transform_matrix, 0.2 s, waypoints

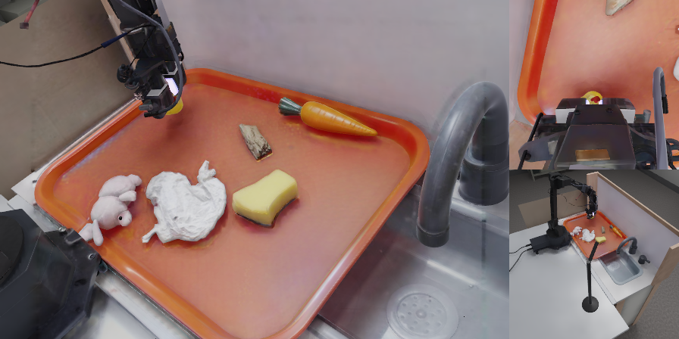R 282 95 50, 1 2 -100, -90 -44 -2, 10. Camera 56 -384 346, 41 62 -67, 67 -70 -24
matrix: 0.435 -0.900 0.013 0.282 -0.900 -0.435 0.015 0.095 -0.008 -0.018 -1.000 0.050; gripper: 0.010

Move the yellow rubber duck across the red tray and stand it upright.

matrix: 0.442 -0.897 0.014 0.282 -0.897 -0.441 0.015 0.099 -0.007 -0.019 -1.000 0.038; gripper: 0.004
